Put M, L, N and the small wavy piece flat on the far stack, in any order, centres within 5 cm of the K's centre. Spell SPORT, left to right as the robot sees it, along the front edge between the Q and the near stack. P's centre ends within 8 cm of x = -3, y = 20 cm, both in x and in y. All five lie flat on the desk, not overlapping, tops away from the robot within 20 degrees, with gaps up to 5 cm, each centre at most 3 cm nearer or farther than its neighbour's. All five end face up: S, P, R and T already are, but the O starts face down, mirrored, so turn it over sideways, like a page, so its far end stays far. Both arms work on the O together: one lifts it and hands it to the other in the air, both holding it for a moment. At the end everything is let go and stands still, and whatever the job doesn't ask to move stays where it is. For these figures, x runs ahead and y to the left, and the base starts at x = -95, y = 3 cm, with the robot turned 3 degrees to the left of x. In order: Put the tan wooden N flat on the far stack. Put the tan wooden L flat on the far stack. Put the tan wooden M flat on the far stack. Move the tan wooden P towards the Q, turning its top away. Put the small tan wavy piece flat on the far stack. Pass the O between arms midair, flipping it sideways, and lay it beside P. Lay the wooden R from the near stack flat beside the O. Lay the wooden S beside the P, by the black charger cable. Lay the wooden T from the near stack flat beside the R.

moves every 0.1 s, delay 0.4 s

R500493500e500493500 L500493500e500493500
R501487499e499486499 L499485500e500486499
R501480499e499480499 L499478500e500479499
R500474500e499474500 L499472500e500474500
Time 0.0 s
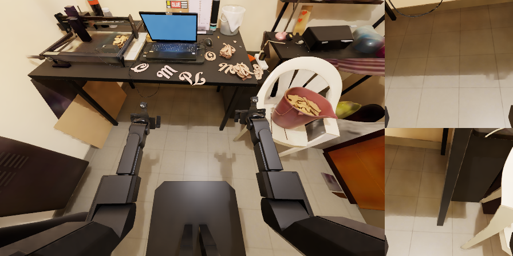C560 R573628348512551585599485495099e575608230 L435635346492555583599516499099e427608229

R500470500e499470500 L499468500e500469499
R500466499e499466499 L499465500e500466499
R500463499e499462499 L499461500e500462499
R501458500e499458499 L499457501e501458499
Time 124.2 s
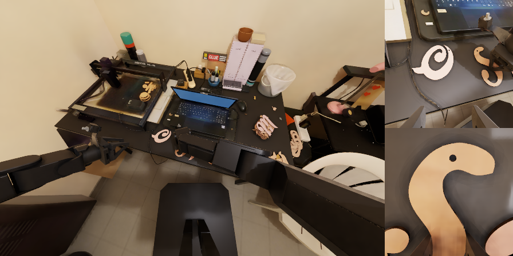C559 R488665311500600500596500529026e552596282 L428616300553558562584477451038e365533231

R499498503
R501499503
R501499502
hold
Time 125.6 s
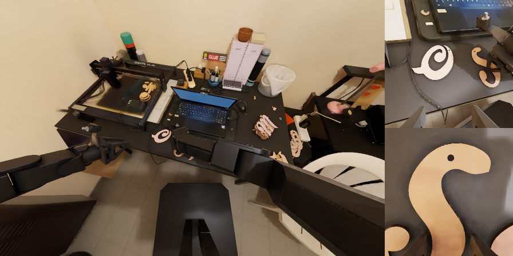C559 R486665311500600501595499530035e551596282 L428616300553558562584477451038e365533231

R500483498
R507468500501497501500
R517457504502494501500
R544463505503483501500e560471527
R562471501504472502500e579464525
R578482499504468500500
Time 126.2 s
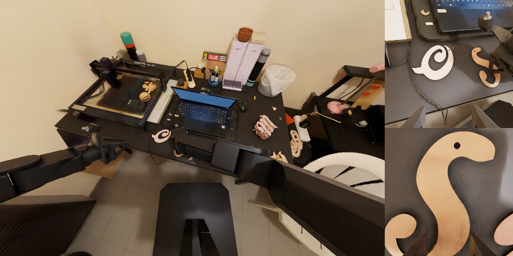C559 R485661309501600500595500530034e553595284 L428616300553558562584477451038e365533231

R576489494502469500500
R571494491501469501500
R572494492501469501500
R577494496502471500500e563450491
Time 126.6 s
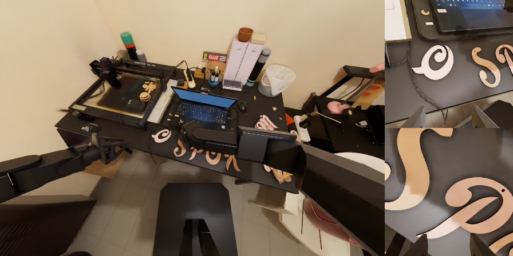C559 R501649310498600503582500557034e573585291 L428616300553558562584477451038e365533231

R578495496502471499500e556449488
R577496496502471498500
R576497496503472499500
R577498496502472498500
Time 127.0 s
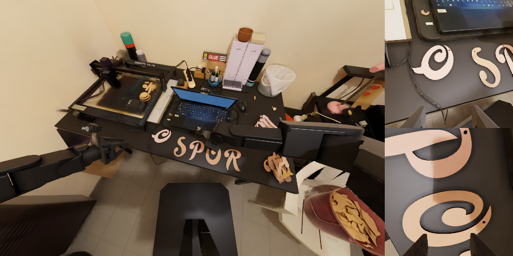C559 R528647307493600503545500589034e601571289 L428616300553558562584477451038e365533231

R581498497502473497500
R580498499502474498500
R580497497502474498500
R578497497502474498500
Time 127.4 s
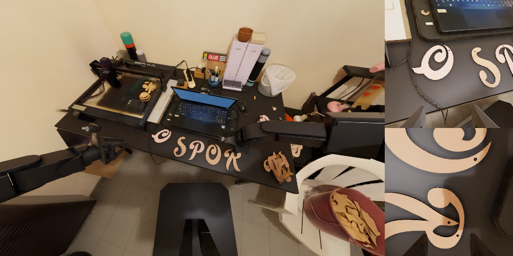C559 R554646304489599502497497600034e620553284 L428616300553558562584477451038e365533231

R576497494501474499500
R576498492501474499500
R578500491501474498500
R559517492500485497500
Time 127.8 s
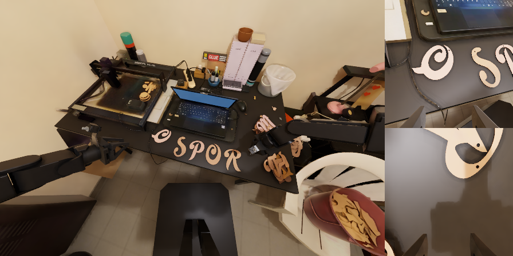C559 R582646303487599501452492587034e630540277 L428616300553558562584477451038e365533231

R540532493500497497500e499520496
R517533496e496526501
R502528497
R496511507
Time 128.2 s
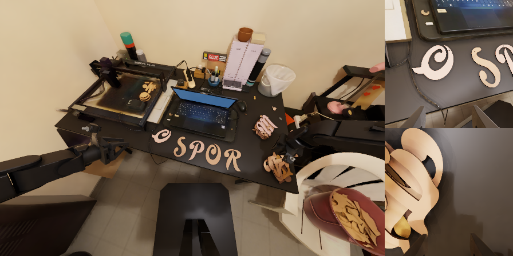C559 R608647301486599499420490559034e635533270 L428616300553558562584477451038e365533231

R498501509
R500498505
R500498504
R500498504
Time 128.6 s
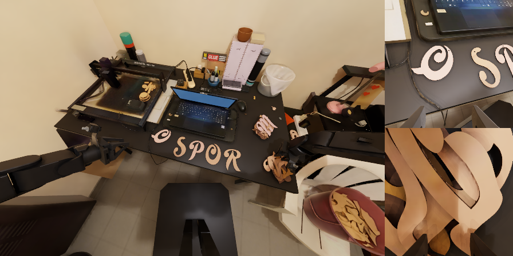C559 R616658297489599496418493556034e634540270 L428616300553558562584477451038e365533231

R500498504
R501499503
hold
hold
hold
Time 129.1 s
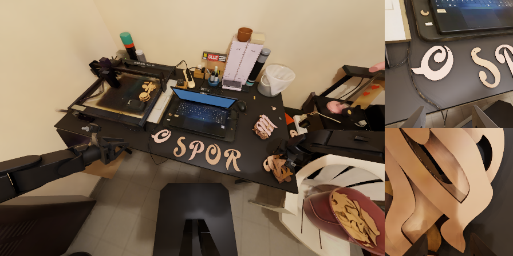C559 R615658299488599497418492557034e634540271 L428616300553558562584477451038e365533231

hold
R499501499
R499502499
R498505500
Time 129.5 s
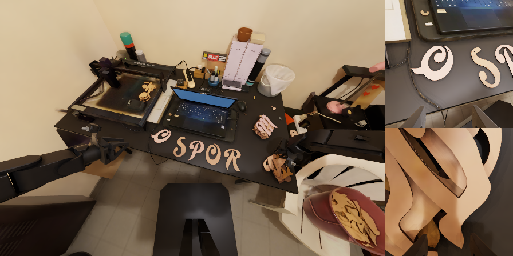C559 R615658300488599498418492557034e633540271 L428616300553558562584477451038e365533231

R496508501
R495508501
R495507501
R498505501
R498504501
R497503501
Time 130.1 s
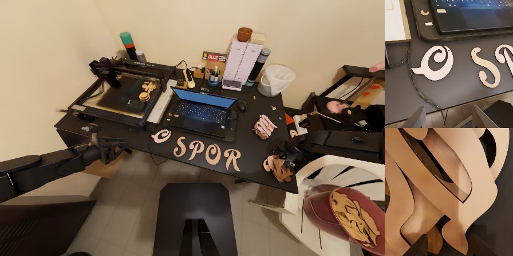C559 R615660299489599498419492558034e633542271 L428616300553558562584477451038e365533231

R497502501
R497502501
R497502501
R497501501
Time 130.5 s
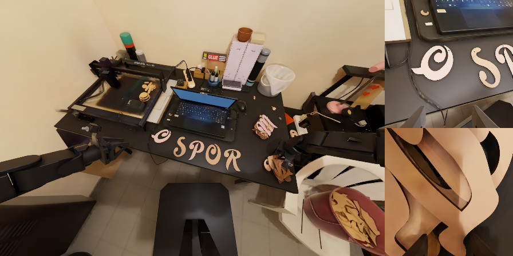C559 R615662299488599498419492558034e632543272 L428616300553558562584477451038e365533231

R497501500
R497501500
R497501500
R497501500
R497501500
R497501500
R497501499
R497501499
R497501500
R497502499
R497503500
R496504500
R496504500
R495505498
R496505498
R495504498
R496504497
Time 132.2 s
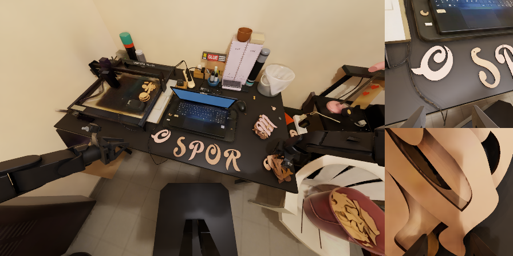C559 R615662300489599498419492558034e632543272 L428616300553558562584477451038e365533231

R496504497
R496504497
R496504497
R496504497
R496504497
R496504497
R496504497
R496504497
R496504497
R496504497
R496503497498504500500
R495502496498509500500
R495500495497516500500
R494498493495523500500
R495495492494530499500
R497493493494535499500
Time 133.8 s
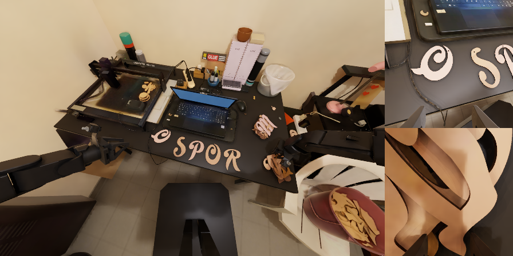C559 R615662301489599499422492562034e632544272 L428616300553558562584477451038e365533231

R499490496495536499500
R505488498496537497500
R511488497496538496500
R516488494495538496500
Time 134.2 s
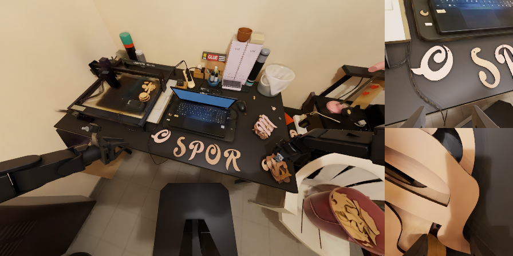C559 R613662299489599496454499589034e632545271 L428616300553558562584477451038e365533231

R516488493494538496500
R514488495495538496500
R512488495495538496500
R510487491494537497500
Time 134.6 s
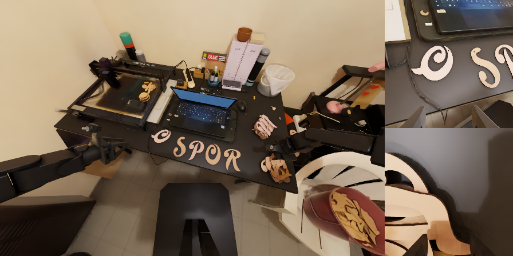C559 R609659298488599493508508599034e634546267 L428616300553558562584477451038e365533231

R505487491495536497500e510494477
R502486492495536497500e509494478
R499486491495537499500
R500486492496535499500
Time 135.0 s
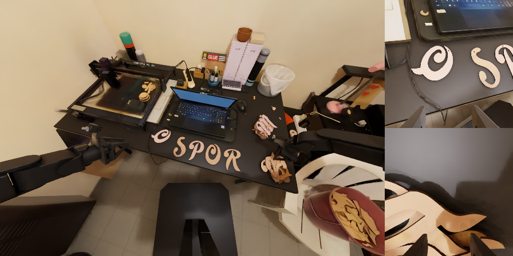C559 R612656297489599491563514576034e637545261 L428616300553558562584477451038e365533231

R499498490498524498500
R496510486499513499500
R494516489499506501500
R493517496
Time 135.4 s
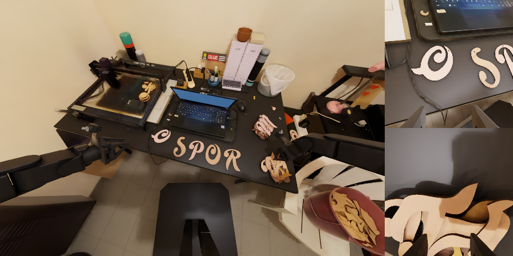C559 R612654294487599489595516527034e639545255 L428616300553558562584477451038e365533231

R496511502
R501503500
R506498499
R505498499
